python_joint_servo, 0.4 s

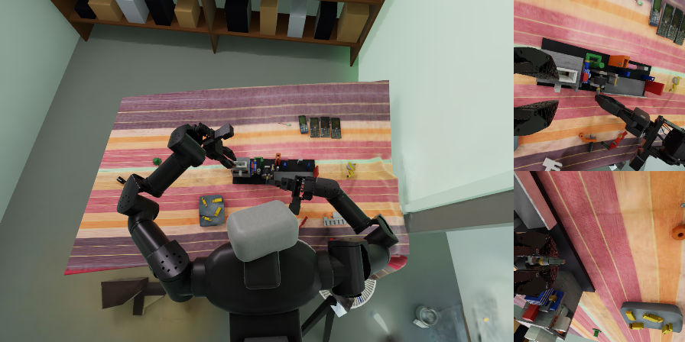R joints -11 -43 34 -104 69 -39 29, 380 -56 70, 31 66 -69, 6 71 70, 8. L joints -61 42 -58 -102 13 58 -81, 440 98 227, -20 -51 -83, -97 -2 24, 29. Camera 66 0 1286, 30 0 -96, -5 -100 -2
right.servo_j([-0.198, -0.748, 0.585, -1.811, 1.204, -0.684, 0.503])
right.gripper.move(0.008)
left.servo_j([-1.061, 0.732, -1.007, -1.774, 0.224, 1.015, -1.417])
left.gripper.move(0.029)

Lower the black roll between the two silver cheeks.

right.servo_j([-0.216, -0.743, 0.586, -1.795, 1.200, -0.694, 0.503])
right.gripper.move(0.000)
left.gripper.move(0.030)
